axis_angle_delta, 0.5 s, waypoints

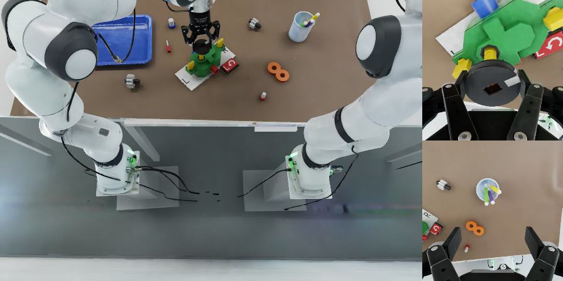R 555 -410 365, 0 0 -100, -14 -99 0, 88. L 382 46 144, -25 -4 -97, 22 -98 -1, 65. Camera -281 14 1001, 31 -1 -95, 1 -100 1

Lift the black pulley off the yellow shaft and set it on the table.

right gripper: 8.9
left position: -9.6 -11.0 -3.9; rotation: -0.99 -0.03 -0.12 0.9; gripper: 2.4
